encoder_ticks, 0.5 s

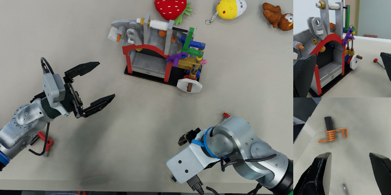R joints -47 -84 35 -47 13 23 80, 165 -137 92, -3 27 -96, 80 59 14, 50. L joints -23 72 -32 -13 -65 -19 -24, 307 53 180, 46 -88 11, -89 -46 0, 81. Camera 80 -42 663, 36 0 -93, 0 -100 0
1514,1088,2446,1513,2196,2304,2960,50,1788,2863,1686,1899,1305,1837,1775,81

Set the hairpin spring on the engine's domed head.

1422,1121,2594,1443,2108,2388,2994,50,1789,2863,1685,1899,1305,1837,1775,82
